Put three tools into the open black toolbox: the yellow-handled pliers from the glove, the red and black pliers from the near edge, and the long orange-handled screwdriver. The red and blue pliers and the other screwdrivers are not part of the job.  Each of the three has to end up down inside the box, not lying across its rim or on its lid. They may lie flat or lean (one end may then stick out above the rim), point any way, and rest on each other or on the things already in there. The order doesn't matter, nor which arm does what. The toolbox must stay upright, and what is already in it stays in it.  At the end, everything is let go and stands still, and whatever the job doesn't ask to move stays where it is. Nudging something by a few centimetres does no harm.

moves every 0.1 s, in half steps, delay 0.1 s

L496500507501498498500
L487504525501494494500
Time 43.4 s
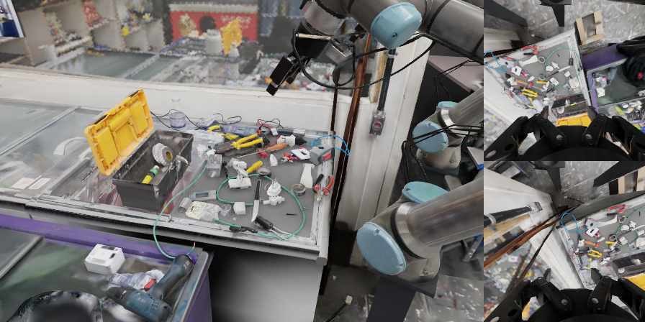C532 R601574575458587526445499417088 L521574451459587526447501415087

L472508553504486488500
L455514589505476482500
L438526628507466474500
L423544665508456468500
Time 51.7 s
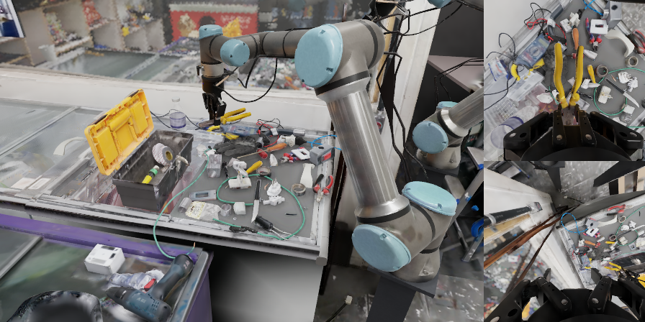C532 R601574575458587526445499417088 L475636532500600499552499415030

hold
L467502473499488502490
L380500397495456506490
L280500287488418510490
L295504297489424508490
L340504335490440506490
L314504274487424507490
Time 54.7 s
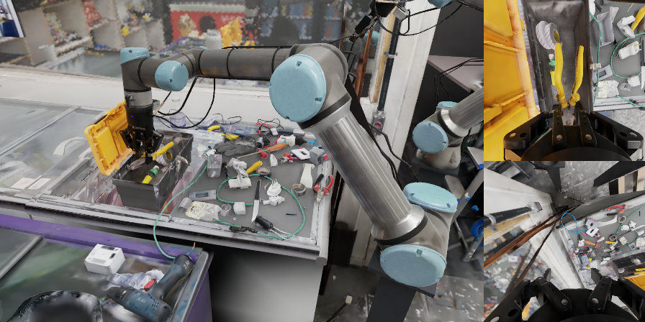C532 R601574575458587526445499417088 L425640472496599487595500470030

L498540504
L499544502
L499548502
L499548502
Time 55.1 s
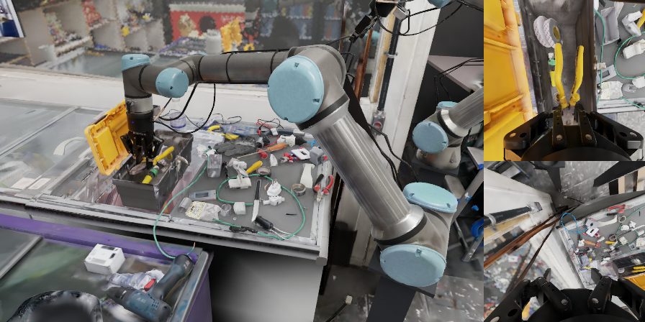C532 R601574575458587526445499417088 L425645472496599487596500470030

L499550502
L499546502
L499548502
L500548500
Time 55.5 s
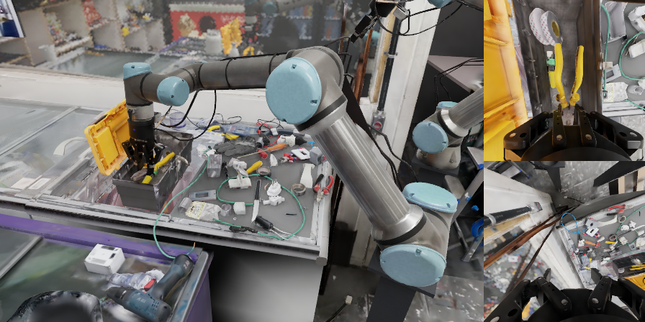C532 R601574575458587526445499417088 L425651472496599487596500470030

L500548500
L500550500
L500550500
L499550502
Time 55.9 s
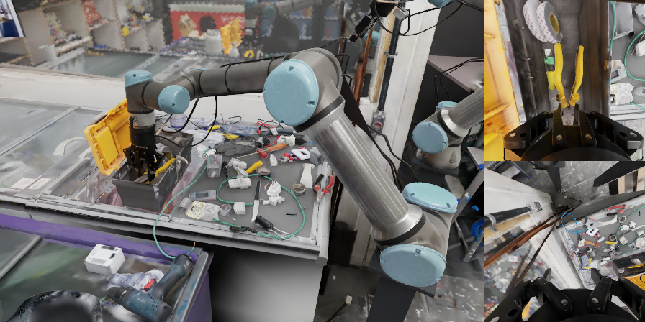C532 R601574575458587526445499417088 L425657472496599487596500470030

L499548502
L499540502
L499534502
L500528500
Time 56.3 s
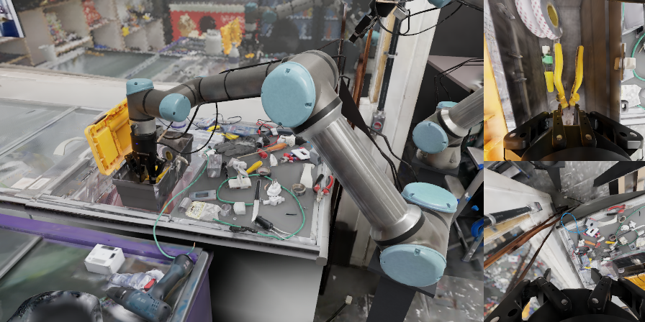C532 R601574575458587526445499417088 L425662472496599487596500470030

L500524500
L500522500
L500520500
L499516502
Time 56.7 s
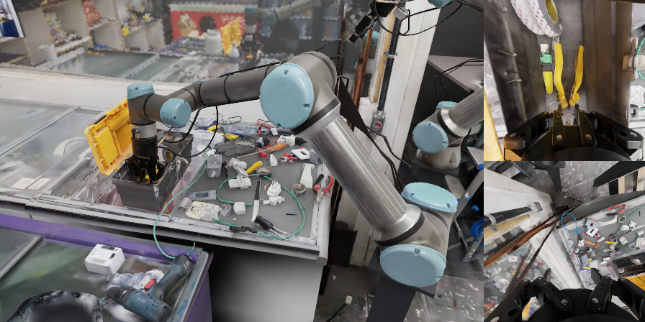C532 R601574575458587526445499417088 L425665472496599487596500470030

L499512502
L499506502500500500514
L499502502500500500513
L500500500500500500513
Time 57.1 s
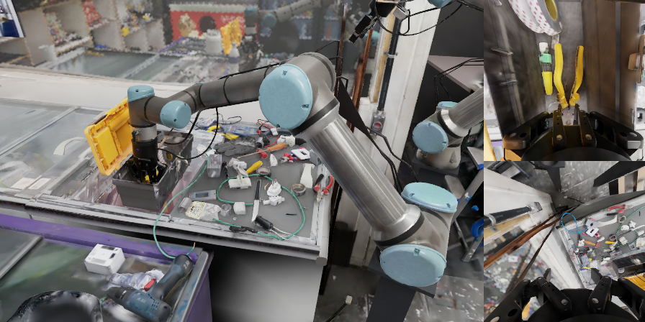C532 R601574575458587526445499417088 L425667472496599487596500470030

L500500500500500500513
L500462500500500500509
L500424500
L500388500
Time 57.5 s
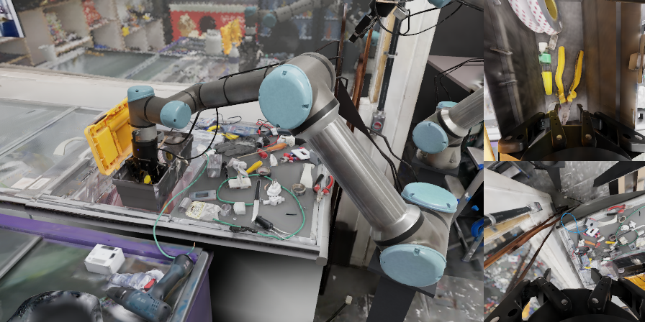C532 R601574575458587526445499417088 L425666472496599487596500470043

L499360502
L504350500
L511346501
L536354501
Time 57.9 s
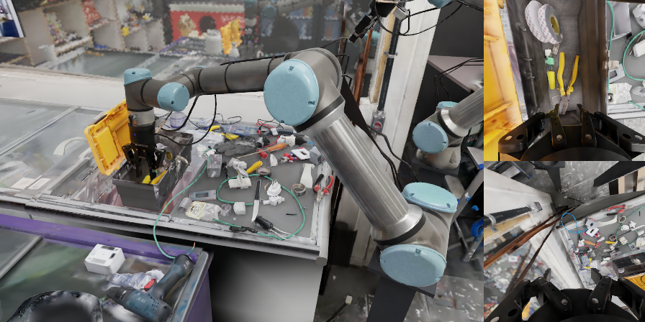C532 R601574575458587526445499417088 L425652472496599487596499470043

L558362501
L554396501
L543428500
L528460499
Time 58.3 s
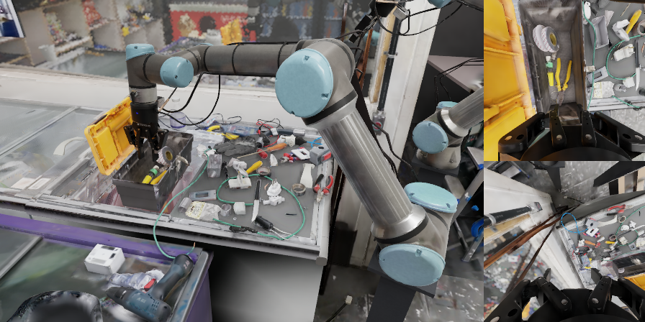C532 R601574575458587526445499417088 L429636472496599487596500470043

L514478498
L507488499
L504492500
L502494501
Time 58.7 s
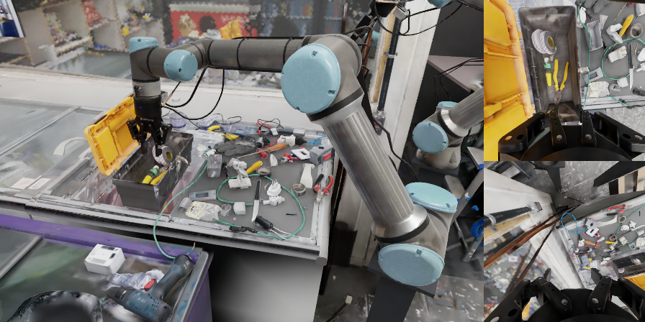C532 R601574575458587526445499417088 L432633472496599487596500470043

hold
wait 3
L506500505
L524498519
L553496541
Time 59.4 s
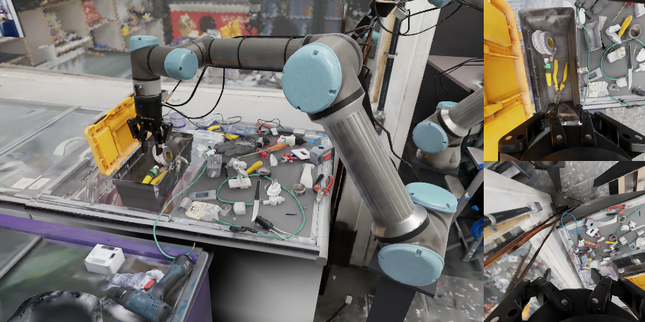C532 R601574575458587526445499417088 L432632472496599487596500470043

L590494565504500502500
L632494589
L673494604506500501500
L713498612508502502500
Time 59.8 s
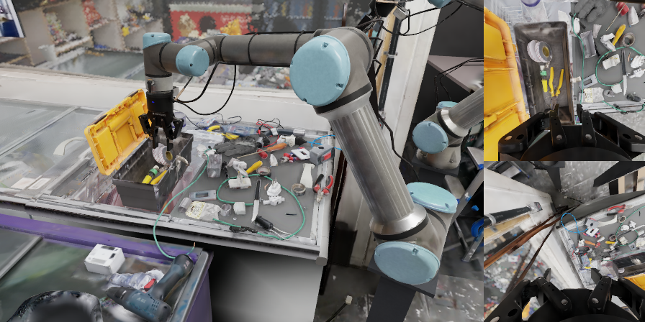C532 R601574575458587526445499417088 L442631479496599488596500470043

L747504610508502502500
L700506580506502501500
L721514569506502501500
L741522552507502499500
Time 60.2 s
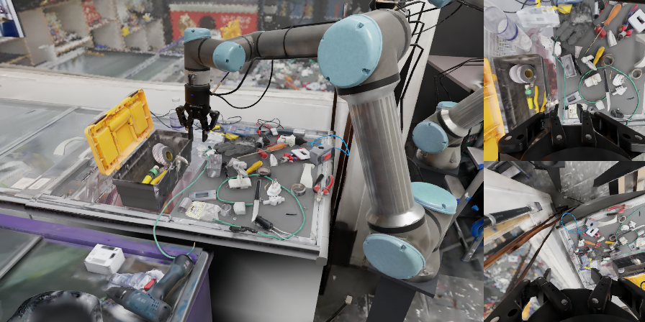C532 R601574575458587526445499417088 L467631492495599491595502470043

L776534539508502497500
L722530524507500499500
L737542505508500497500
L745554482506500497500
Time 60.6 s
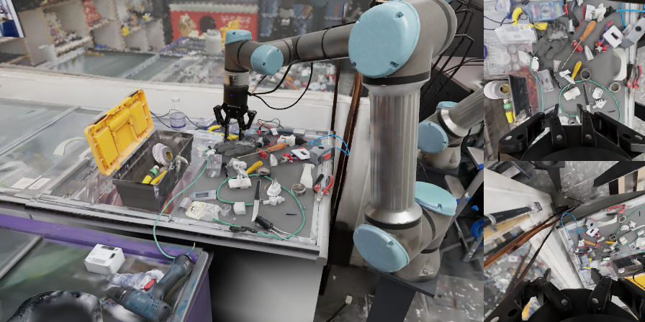C532 R601574575458587526445499417088 L496633498495600494595503469043

L694548480
L708560460505502498500
L709572442505502496500
L719584423506502497500
